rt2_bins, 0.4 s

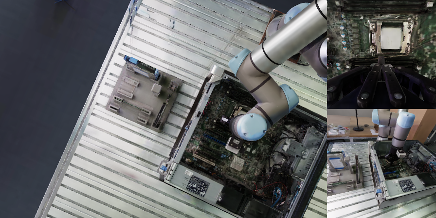R 379 -49 54, 0 0 -100, 2 100 0, 0. Camera 481 -278 1494, -4 -2 -100, -40 92 0

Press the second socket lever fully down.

0 128 128 126 128 128 128 255
